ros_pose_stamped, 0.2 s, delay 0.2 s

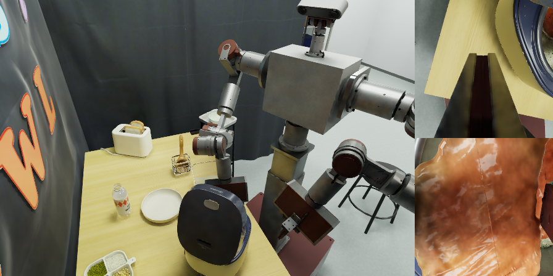R 459 19 219, 8 26 -96, 71 -69 -13, 62. L 479 238 354, 23 -25 -94, -10 -97 24, 0. Base. Camera 951 409 1010, -57 -60 -56, -72 69 0
right_pose: {position: {x: 0.4588, y: 0.0188, z: 0.2186}, orientation: {x: -0.916, y: -0.378, z: -0.085, w: 0.107}}
right_gripper: {position: 0.0616}
left_pose: {position: {x: 0.4792, y: 0.2381, z: 0.3541}, orientation: {x: 0.984, y: -0.035, z: 0.123, w: 0.125}}
left_gripper: {position: 0.0000}
base: {forward: 0.0000, left: 0.0000, turn_left: 0.000}

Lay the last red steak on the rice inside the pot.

right_pose: {position: {x: 0.4647, y: 0.0260, z: 0.1240}, orientation: {x: -0.916, y: -0.378, z: -0.086, w: 0.105}}
right_gripper: {position: 0.0599}
